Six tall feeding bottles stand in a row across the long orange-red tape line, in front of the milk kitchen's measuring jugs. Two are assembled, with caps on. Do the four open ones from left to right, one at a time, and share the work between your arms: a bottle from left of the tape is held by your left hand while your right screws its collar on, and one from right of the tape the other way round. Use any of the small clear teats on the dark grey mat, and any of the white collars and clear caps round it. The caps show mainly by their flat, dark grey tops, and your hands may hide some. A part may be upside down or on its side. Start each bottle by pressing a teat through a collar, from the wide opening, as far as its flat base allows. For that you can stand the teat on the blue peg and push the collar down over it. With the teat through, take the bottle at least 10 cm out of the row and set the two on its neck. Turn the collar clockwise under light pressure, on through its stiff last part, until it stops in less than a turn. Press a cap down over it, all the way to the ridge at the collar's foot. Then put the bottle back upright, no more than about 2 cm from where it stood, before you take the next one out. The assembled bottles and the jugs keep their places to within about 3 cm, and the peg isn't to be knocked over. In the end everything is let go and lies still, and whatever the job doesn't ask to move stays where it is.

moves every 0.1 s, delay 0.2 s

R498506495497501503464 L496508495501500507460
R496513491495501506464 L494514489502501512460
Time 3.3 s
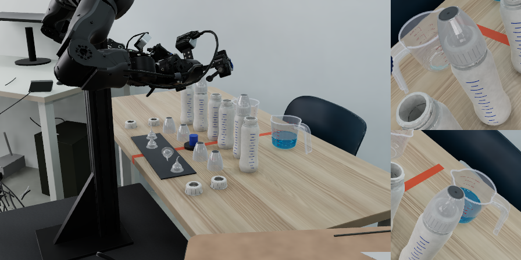C520 R512562528554518582581463455086e443540453 L479575600594520472466534412085e386538603

R492527480488503513478 L485531477504503525470
R489538471483504519495 L478544470505503536489
R485545465480504522500 L473550462505504542500
R485548463478505523500 L474550460506504543500
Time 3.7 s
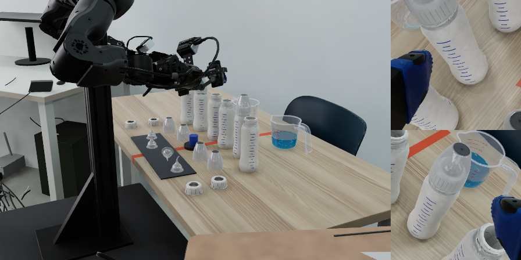C520 R510574519552543573585472456058e442536451 L471591593576560474453523415050e387538604

R484551460477505525500 L484542466505503534500
R483553457476505526500 L494535470503502526500
R485552458476505525500 L503523481501501514500
R485550462478505524500 L510513488499501503500
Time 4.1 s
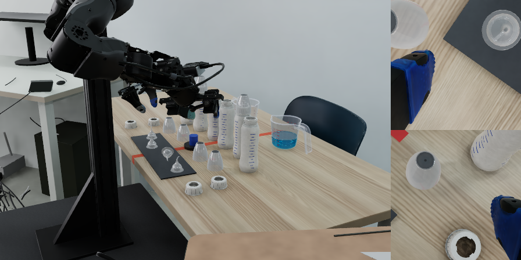C520 R503595502535580548589488455058e446533449 L461610581535591478443502418050e392544602

R490542471483504518500 L509505494
R493538477486503514500 L505501497
R496526488492501508500 L504498497
R500516497497500503500 L503498497
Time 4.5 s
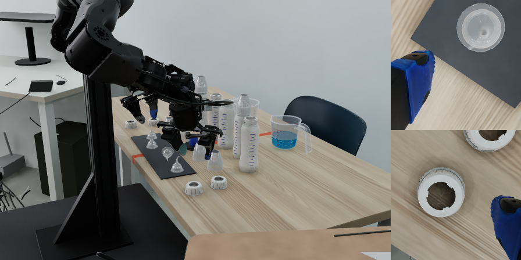C520 R499612489515596525587499451058e453534449 L462613580532592478443500418050e395549599

R500507501 L503498497
R499503503 L503498498
R498502502 L502499498
R498501502 L502499499
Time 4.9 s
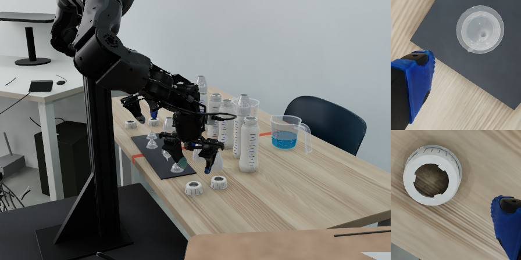C520 R499614488514596523587499451058e455536450 L462613580533592478443500418050e395549599

R498501502
R498501503
R498501502
hold
hold
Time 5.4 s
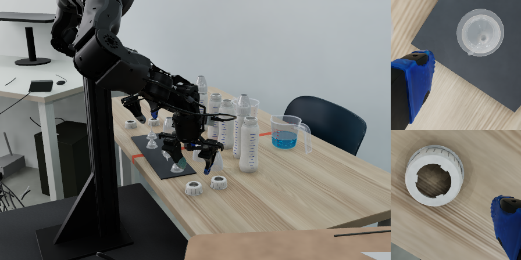C520 R499614489514596523587499451058e455536450 L462613579533592478443500418050e395550599

hold
R499504500 L500504499
R499508499 L500509499
R498517499 L501517498
R498523499 L502522497
R498524502 L504522496
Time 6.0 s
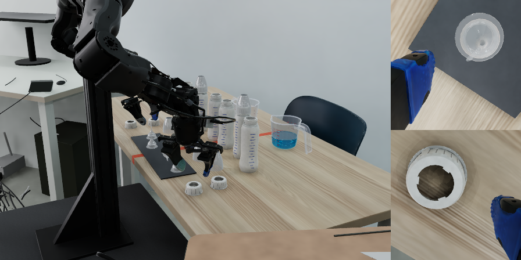C520 R498619488514596523588499452058e455539452 L463617579533592478443501418050e397551598

R501523504 L506520495
R502516504 L506513496
R502510503 L505508497
R502504501 L503503499
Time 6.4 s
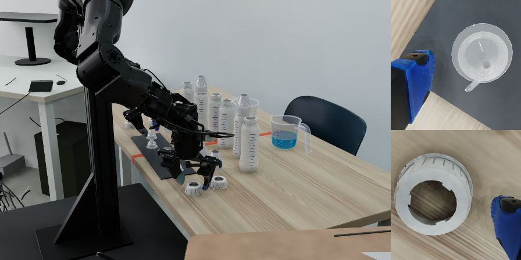C520 R498626489514596523588499452058e455543455 L464624577533592477443500418050e399554596

Le503499504
Le502498504
L500500502
L501500504
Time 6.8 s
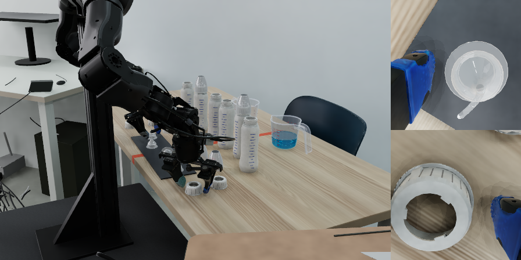C520 R498627489514596524587499451058e455545456 L465624575533591476442500419050e400555595

R500500500500500500464 L500500504501499500468
R500500500500500500464 L500501503501499501468
R500500500500500500478 L500501502500500501481
R500500500500500500484
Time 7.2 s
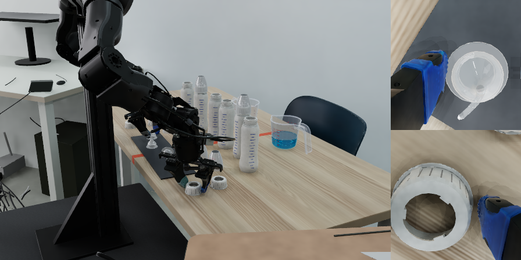C520 R498627489514596523587499451038e455545456 L465624576533591477442500418022e400555596

R500500500500500500484
R500500500500500500484
L499500500500500500506
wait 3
R500495500 L500494500
R500489500 L500489500
R498480507 L506479496
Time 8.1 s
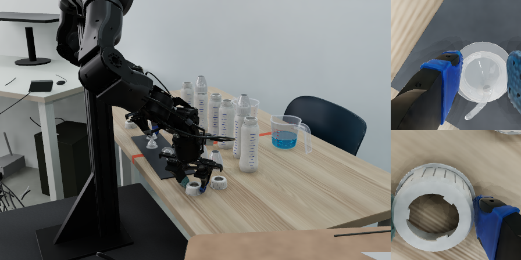C520 R498627490513596524587500451038e455544455 L465623576533591477442500418022e400554596

R497473512500498500490 L512473493500499500500
R493474530501495500490 L532470485500497499500
R490477542499493499490 L548469478500496498500
R487480556501492499490 L560468470498496496500
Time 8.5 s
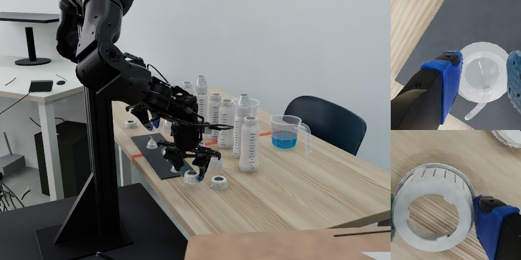C520 R496618497512597523589500455038e455544455 L470615574530593480445500417022e406556595

R486481563502492499490 L563470468498496495500
R487482561502492500490 L553480472498497496500
R489482559503493500490 L543488477498499497500
R493487544503495499490 L526497486
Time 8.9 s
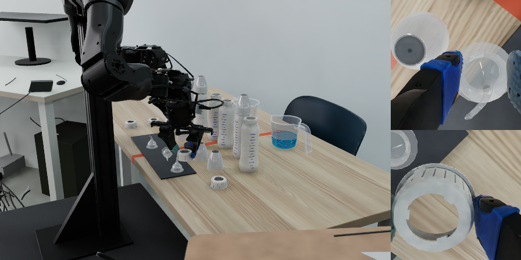C520 R491612515509597522593500464038e456550461 L489607565534592480449500414022e418561590

R495491531503497499490 L514501493
R498496514 L505502497
R500497506 L502500498
L501499498
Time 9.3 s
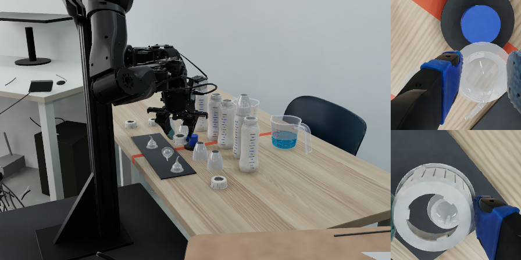C520 R488609528508596526595500469038e458556468 L495607563534592480450500413021e425562586

L501499498
L501499498
L501500498
L501500499
hold
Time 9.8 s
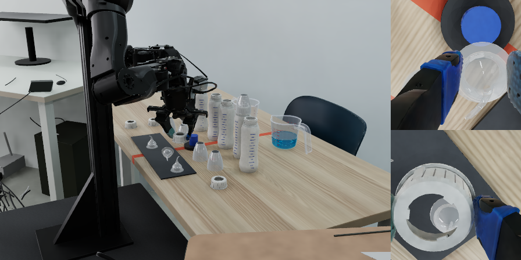C520 R488609528509596525595500469038e458556469 L495607562534592480450500414021e426562586

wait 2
L504503498
L507506496
L510510493
L512513491
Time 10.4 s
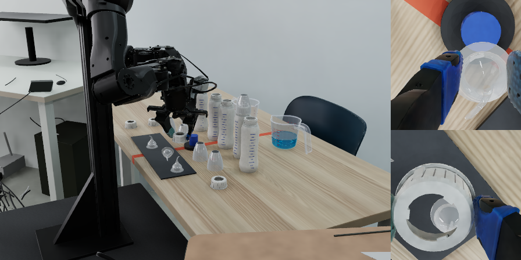C520 R488609528509596525595500468038e458556469 L497609561534592480450500414021e427562585

L509513493
L506511495
L503508498
L501505499
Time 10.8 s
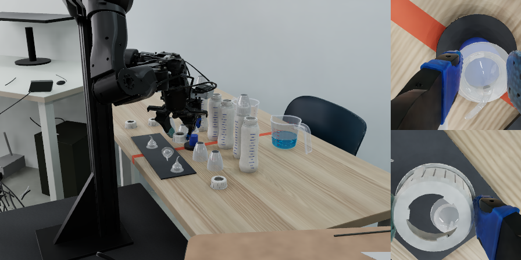C520 R488609528509596525595500468038e458556469 L500614559535592480450500413021e430562583

L500502500
hold
hold
hold
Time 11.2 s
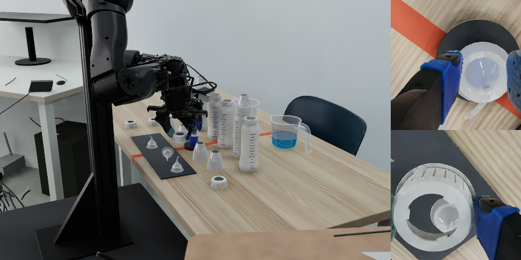C520 R488609528509596525595500468038e458556469 L500615559535592480450500413021e431562582

L500501500500500500527
L500501500500500500527
L499500500500500500517
hold
hold
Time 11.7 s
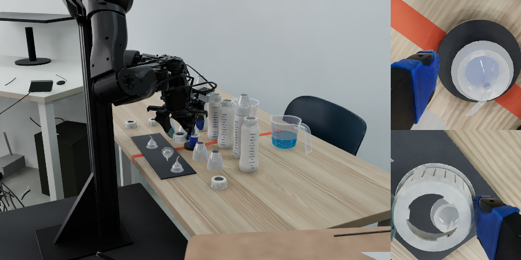C520 R488609528509596525595500468038e458556469 L500615559535592480450500413048e431562582

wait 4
L498495501
L496489502
L489479510499498498500
L483471517499496495500
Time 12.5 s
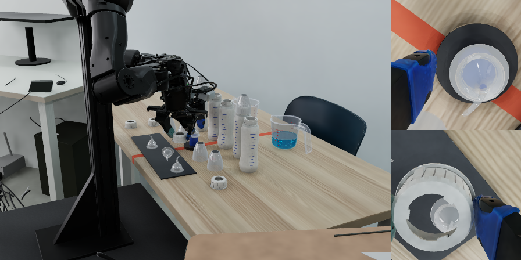C520 R488609528509596525595500468038e458557469 L500612558536591479449501414048e428562584

R499498509 L477479535498490485508
R498496519500499500490 L472490548496485476508
R497491545501497500490e516515535 L460504565495479471505
R497487564501496500490e523518554 L453511571494477467500
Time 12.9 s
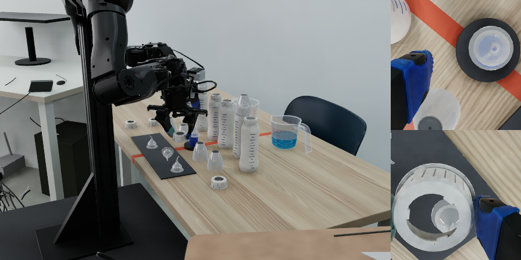C520 R488608532509596525595500469038e460558474 L497600569560577480461506408055e414560588

R498488568502496499490 L448515570494478469500
R498493562502496499490 L450516566493478470500
R497501538 L460513560493479472500
R498506519 L471509555493480473500
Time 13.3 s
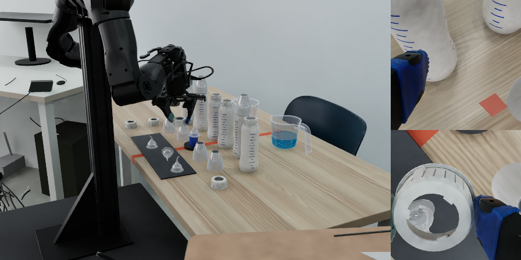C520 R487604557508596527596500473038e465563490 L480600600596527502500508400056e393555589

R500506504e511497501 L489505534495487482500
R500503500e513496497 L503502520498492491500
R503501498 L508496507499498495500
R502501498 L504498503
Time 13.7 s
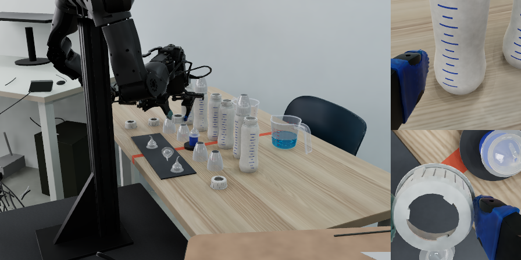C520 R486606560507596526596500473038e467563495 L475602612598507517517500401056e395557587

L501499501
R500502499
R501501499
hold
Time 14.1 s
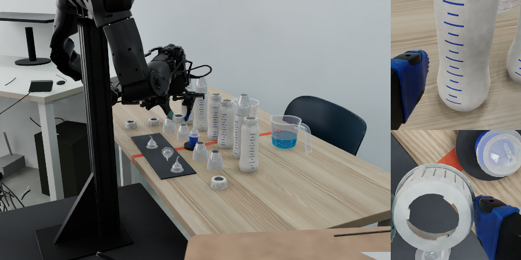C520 R486606560508596526596500473038e469563495 L476602612598506517517500401056e396558587

R506501500 L504500503500500499513
R512502501 L508500505500500500513
R523506503 L518500508500499500507
R532510504 L526500509
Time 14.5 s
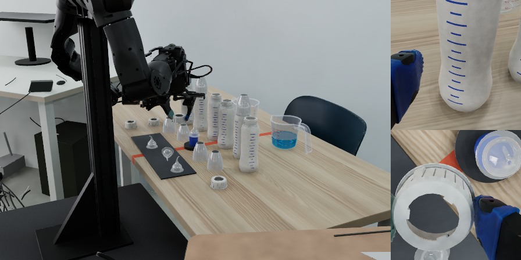C520 R488606560507596527597500474038e470562496 L477602614598506517517500401067e398558587

R526517503e515494507 L530499508
R515522502e510496505 L531498506
R505520500 L527499504
R502515498 L524499503
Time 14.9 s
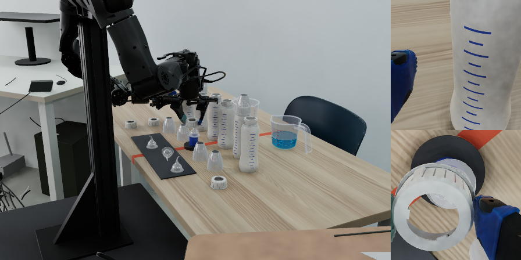C520 R497612562508596528596500473038e474561497 L486602618598506519519500402068e405560588

R500506500 L517499501
L512499500
R499500502 L506500499500501500486
L503501499500501500486
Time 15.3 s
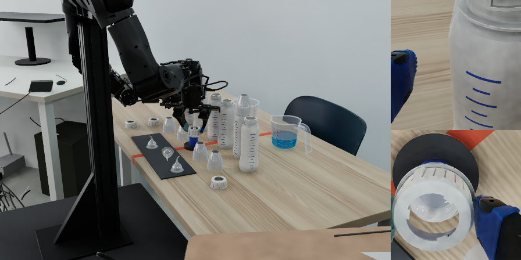C520 R498616561508596526596500473038e474561498 L493602619598505519519500402065e412561589

R499500502 L501501499500501500492
hold
hold
hold
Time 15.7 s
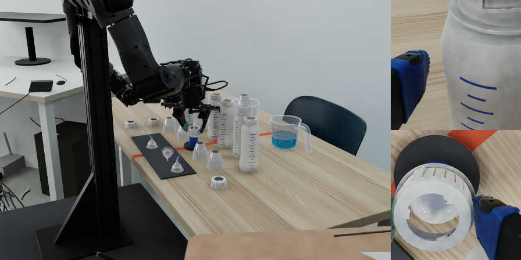C520 R498616561508596526596500473038e474561498 L493603619598506518518500402055e413561589

hold
L500500499500500500474
L500500499500500500474
L500500500500500500482
L500500500500500500482
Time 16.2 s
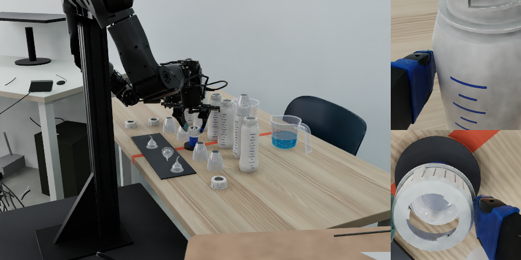C520 R498616561508596526596500473038e474561498 L493603619598506518518500402048e413561589

L500500500500500500482
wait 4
R500501500
R499502500
R499504500
R498507500
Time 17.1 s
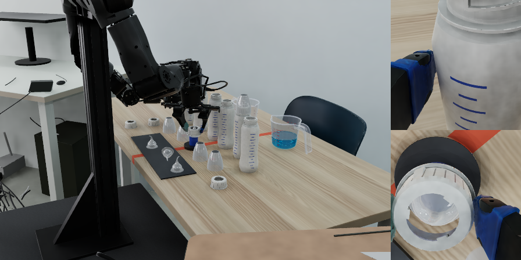C520 R498616561508596527596500473038e474561498 L493603619598506518518500402048e413561589

R498506499
R498506499
R498507499
R498506498
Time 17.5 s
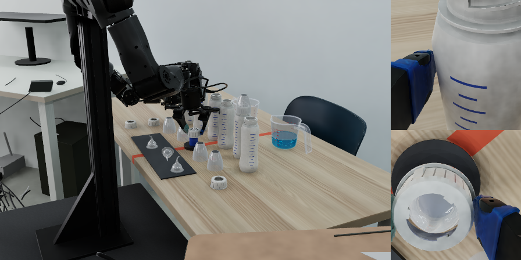C520 R498618562508596527596499473038e474561498 L493603619598506518518500402048e413561589

R497506498
R497509497
R497507497
R497506497
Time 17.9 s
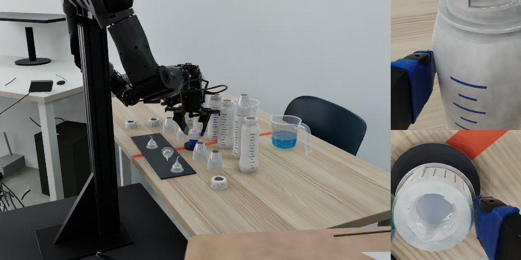C520 R498620562509596527596499473038e474561499 L493603619598506518518500402048e413561589

R497505497
R497504497
R497503497
R497503497
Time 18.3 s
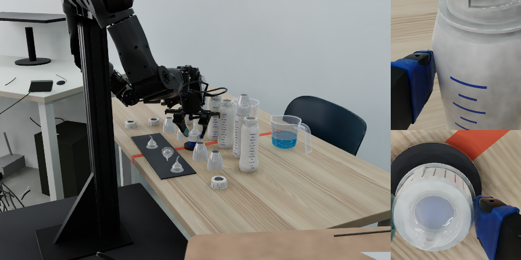C520 R498620561509596528596499473038e474561499 L493603619598506518518500402048e412561589

R497503497
R497502498
R498502498
R498502498
R498502498
R498502498
R498500499 L498496499
R499497499 L497491499
R500492501 L485482498
R502487503 L472477500
R504479505 L459479491504500502490
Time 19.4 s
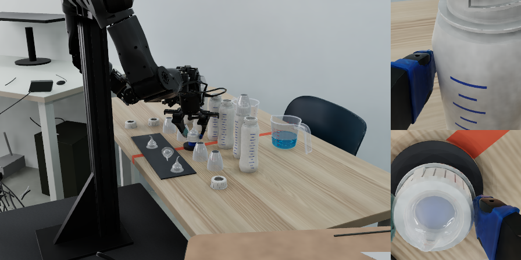C520 R496620560507597525597500474038e473561498 L492597616599504516516499401048e405559589

R505473506502500499490 L452486482508501505490
R504467506504491494490 L458497467517505510490
R503463505507483489490 L468505458525507513490
R498463503509471484490 L478508447532509515490
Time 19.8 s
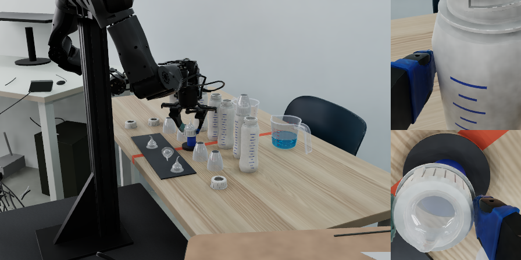C520 R495613561506596526598499479038e474561496 L479590611598506516515514402048e391554588

R494465501510464481490 L483509440536511517490
R492467500510461480490 L488507441536511517490
R491467499510460479490 L492506448535510515490
R491466499511459478490 L499503465524508510490
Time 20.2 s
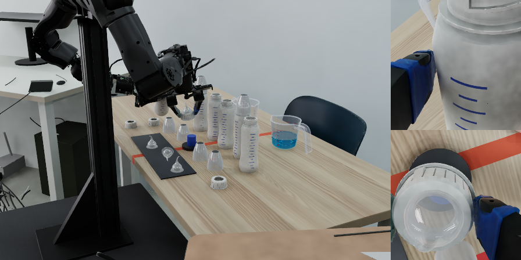C520 R491600562511590542594477525038e479557487 L474593590597522511494563423048e383549586

R490465499511457478490e527468474 L504500480515505505490
R490467498510458479490e529464478 L504499492507501502490
R493470497509460478490 L504498498
R493475497509461479490 L502499499
